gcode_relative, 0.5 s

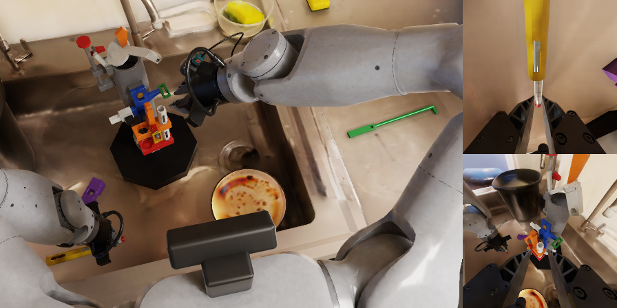R 429 20 349, 36 63 -68, 88 -48 1, 26. L 290 212 19, 3 -26 -97, 99 11 0, 11. Camera -71 19 1115, 43 -9 -90, -21 -98 0

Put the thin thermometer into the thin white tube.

T1 G91 G1 X0.0 Y0.0 Z0.0 A0.0 B0.0 C0.0 S25.7
T2 G91 G1 X2.9 Y-27.3 Z0.3 A0.0 B0.0 C0.0 S0.0
